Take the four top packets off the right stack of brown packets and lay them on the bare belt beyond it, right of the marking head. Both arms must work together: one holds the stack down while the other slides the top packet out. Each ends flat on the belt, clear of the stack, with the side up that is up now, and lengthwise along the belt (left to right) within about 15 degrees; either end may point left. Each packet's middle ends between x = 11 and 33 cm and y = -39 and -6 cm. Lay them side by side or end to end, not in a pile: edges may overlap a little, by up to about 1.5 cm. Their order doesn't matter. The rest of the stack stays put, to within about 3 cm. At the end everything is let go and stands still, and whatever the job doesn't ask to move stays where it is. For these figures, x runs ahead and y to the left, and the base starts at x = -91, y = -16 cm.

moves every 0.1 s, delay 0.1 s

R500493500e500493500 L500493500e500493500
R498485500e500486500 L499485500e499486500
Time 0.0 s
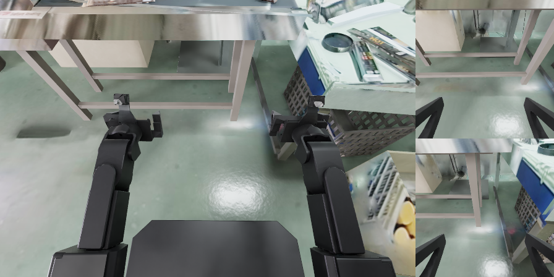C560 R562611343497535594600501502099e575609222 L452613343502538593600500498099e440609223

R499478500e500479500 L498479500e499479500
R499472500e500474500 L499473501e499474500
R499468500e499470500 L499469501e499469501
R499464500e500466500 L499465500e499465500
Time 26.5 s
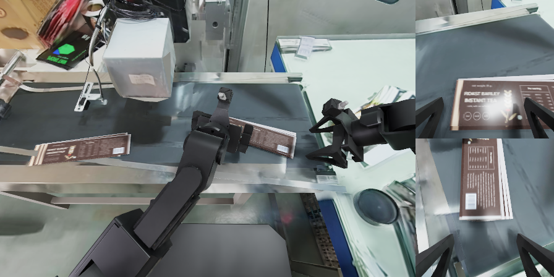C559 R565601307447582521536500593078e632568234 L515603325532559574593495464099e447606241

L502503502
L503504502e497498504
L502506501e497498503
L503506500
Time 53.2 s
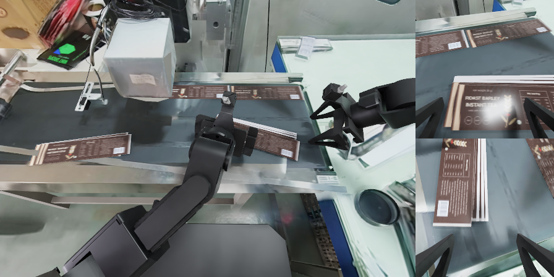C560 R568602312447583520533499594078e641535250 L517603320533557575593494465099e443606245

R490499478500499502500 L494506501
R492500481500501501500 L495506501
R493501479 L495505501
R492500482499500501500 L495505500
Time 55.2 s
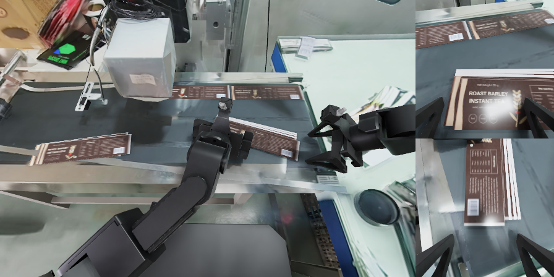C560 R565605302447582520536500593078e642534245 L515608320532558575593494465099e441606243

hold
L500499500500500500460
L500499500500500500460
L500499500500500500460
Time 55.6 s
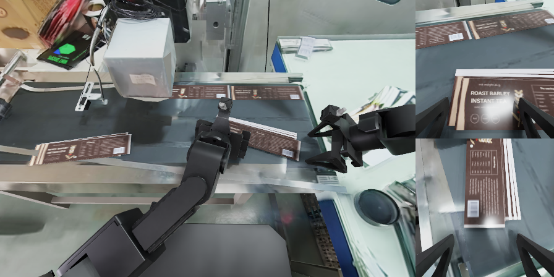C560 R565605302447582520536500593078e642534245 L515608320532558575594494465075e441606243

L500499500500500500460
L500499500500500500464
L500499500500500500479
hold
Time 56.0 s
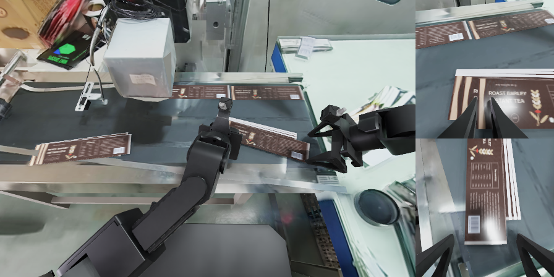C560 R565605302447582520536500593078e642534245 L515608320532558575594494465014e441606243

hold
hold
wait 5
R500501500 L500495501
R501503500 L501491500
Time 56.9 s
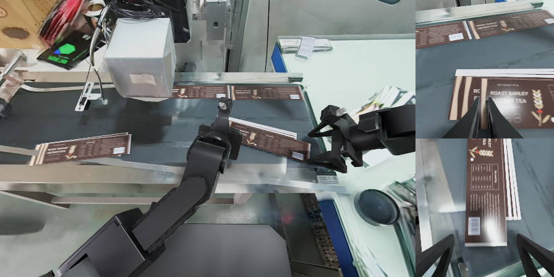C560 R565605302447582521536500593078e642534245 L515608320531558575594494465011e441606243

R501506499 L495492503502500504495
R503508500500500500500 L491493506504500508495
R503508500 L489494507505501509495
R504506501 L491494508505502508500
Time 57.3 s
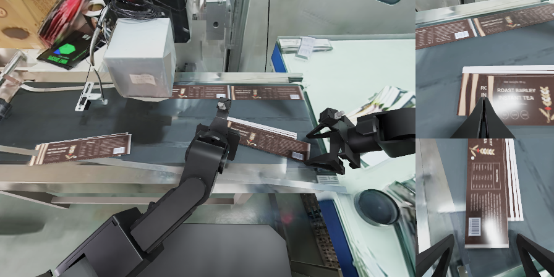C560 R564606302446582521535499594078e642535245 L512608320527560575594501466001e440606244

R503504501 L494494507505501507500
R503506502 L499495505504501504500
R503508501 L503499503
R503508501 L503501503
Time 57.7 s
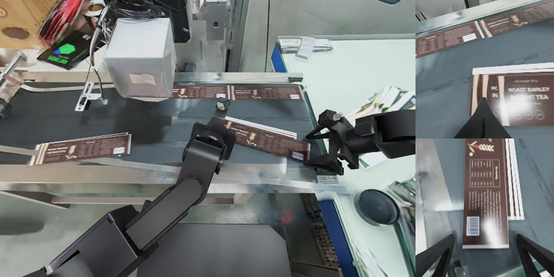C560 R565608302446582521535499594078e642535245 L509608321524558578593509465000e437605245

R503507501 L502505503
R503504502500500499495 L503504502
R502502500500500499495 L502502501
R502501501500501500492 L502501501
